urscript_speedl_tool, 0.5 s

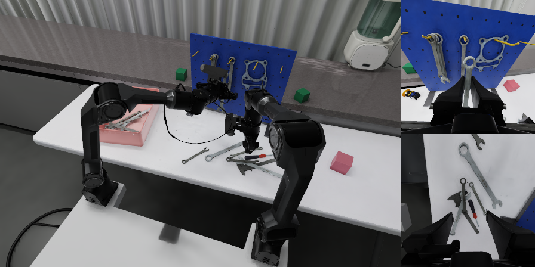R 181 649 584, 3 100 8, 10 -8 99, 70. L 91 505 753, 46 27 84, 88 -1 -48, 12. Camera 765, 0 72 70, 100 0 0

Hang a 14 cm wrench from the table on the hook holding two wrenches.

speedl(in_tool([-0.004, 0.000, 0.001, 0.01, 0.01, 0.00]), a=5) # right
rq_move(76) # right
speedl(in_tool([-0.001, -0.004, 0.020, 0.03, 0.01, 0.01]), a=5) # left
rq_move(255) # left
